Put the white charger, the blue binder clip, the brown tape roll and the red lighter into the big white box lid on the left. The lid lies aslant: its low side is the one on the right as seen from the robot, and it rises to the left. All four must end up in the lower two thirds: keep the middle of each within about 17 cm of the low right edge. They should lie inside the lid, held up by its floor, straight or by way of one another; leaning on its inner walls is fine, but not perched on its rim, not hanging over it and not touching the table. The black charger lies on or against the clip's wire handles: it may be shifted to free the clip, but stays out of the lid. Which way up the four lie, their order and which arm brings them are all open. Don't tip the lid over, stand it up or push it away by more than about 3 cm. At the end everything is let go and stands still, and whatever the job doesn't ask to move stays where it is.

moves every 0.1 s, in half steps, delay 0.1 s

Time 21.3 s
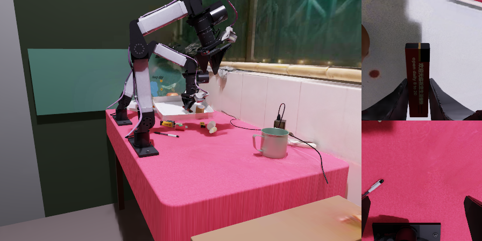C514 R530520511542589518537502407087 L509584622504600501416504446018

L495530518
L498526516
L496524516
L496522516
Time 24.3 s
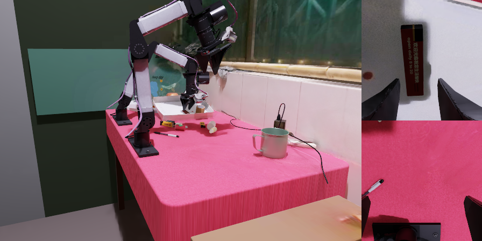C514 R530520511542589518537502407087 L508577620499600500415500448034

L487420384485504483506
L466452360479506488509
L452474351474504494506
L450482352474502494508
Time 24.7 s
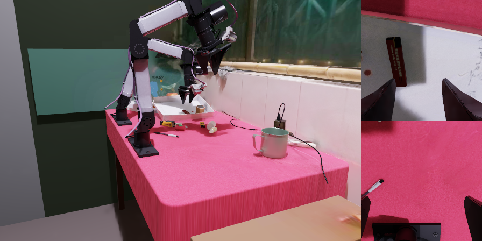C514 R530520511542589518537502407087 L505569600505600494411502455044

L456478352473500492506
L453478354473500492509
L453480354472500494506
L460514380479496498505
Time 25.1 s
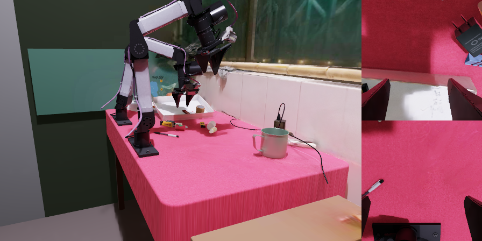C514 R530520511542589518537502407087 L500570576509598483408502460055

L469546402486494503500
L475552441492492505500
L483546466496492505500
L487530484500492506500
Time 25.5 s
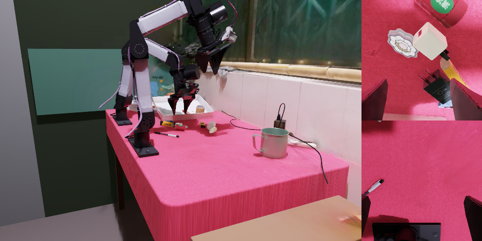C514 R530520511542589518537502407087 L498577564512597477408502460056

L488516491500494506500
L491504495500496506500
L493502495
L493502495
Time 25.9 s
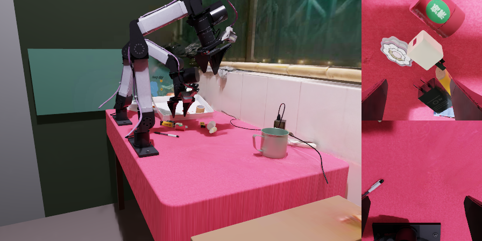C514 R530520511542589518537502407087 L497579563511597477409501459056

L493502495
L493500495
L493500495
L493500495
L493500495
L493500495
L493500495
L496498494
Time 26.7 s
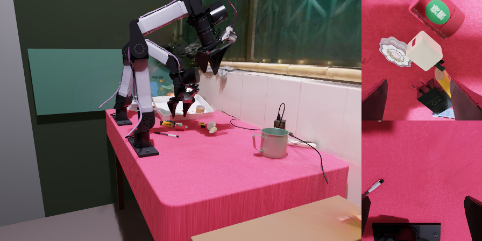C514 R530520511542589518537502407087 L497579563510597478409500458056

L500498496
L500496496
L501496496
L501496496
L501496496
L501496496
L501496496
L501494496
L501496496
L507486498494478489496
L512476502491458479500
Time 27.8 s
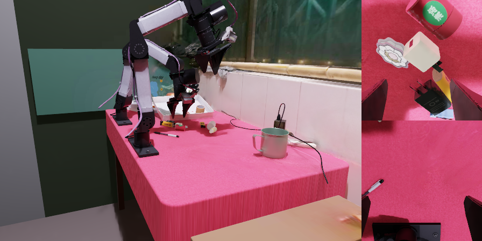C514 R530520511542589518537502407087 L497580563510597477410499456056

L504476506488442480492
L496472509486432480494
L495476507486428482492
L492482510486428486495
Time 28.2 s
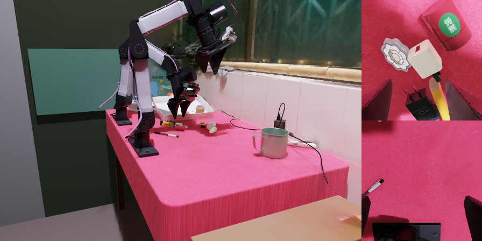C514 R530520511542589518537502407087 L497579562526593476427503432046

L492486510486426486492
L496486511487426484495
L496508511493444491500
L498532512497464497500
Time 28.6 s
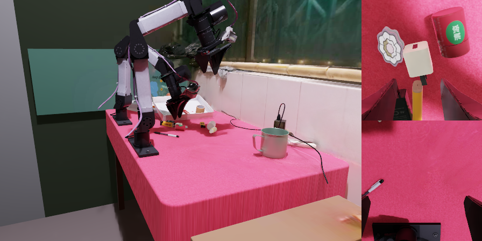C514 R530520511542589518537502407087 L496580562538590480453500412039

L499536513501480498500
L499532513504490500500
L500530511504494500500
L500528511505496498500
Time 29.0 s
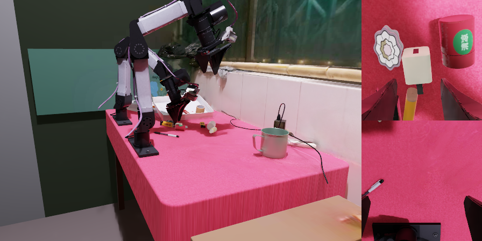C514 R530520511542589518537502407087 L496584562539590482459499409039

L500526511505496498500
L499522513505496498500
L494520510504498501500
L488518510503500503500
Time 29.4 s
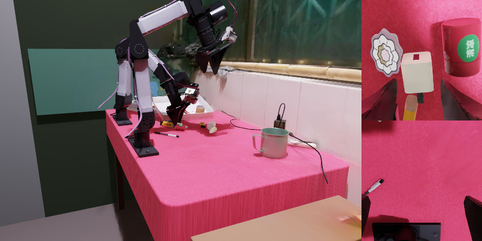C514 R530520511542589518537502407087 L495588563539590482460499409039

L490514509
L493510508
L498506506
L498504506
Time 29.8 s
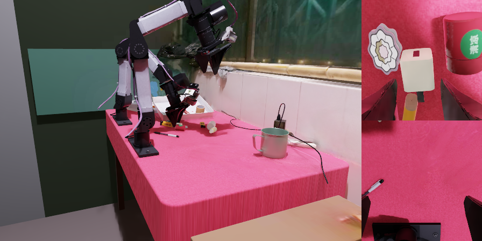C514 R530520511542589518537502407087 L494589563538591483460499409039

L500502506
L500502504
L500502504
L500502504
L500502504
L500502504
L500502504
hold
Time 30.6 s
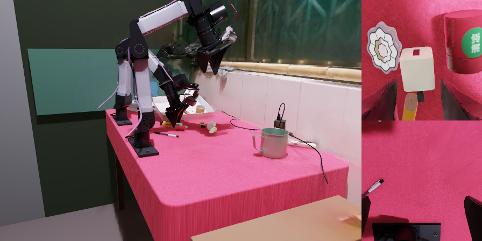C514 R530520511542589518537502407087 L494589563537591483460499409039

hold
hold
hold
L501498503500500500460
L501498503502500501460
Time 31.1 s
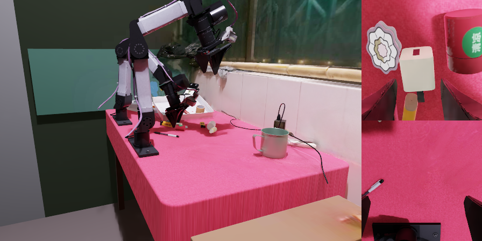C514 R530520511542589518537502407087 L494589563537591483460499409025

L501498503502500501475
L501498503502500501475
L501498503502500501475
L514470497498500493490
L525444490496500488490
L525434490494500487490
L528428489495500485490
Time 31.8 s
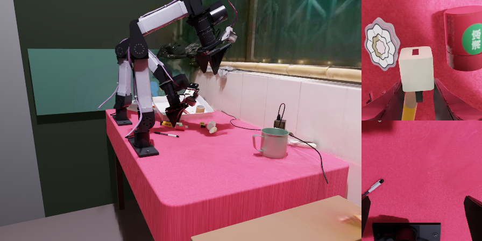C514 R530520511542589518537502407087 L494588563537591483460499409025

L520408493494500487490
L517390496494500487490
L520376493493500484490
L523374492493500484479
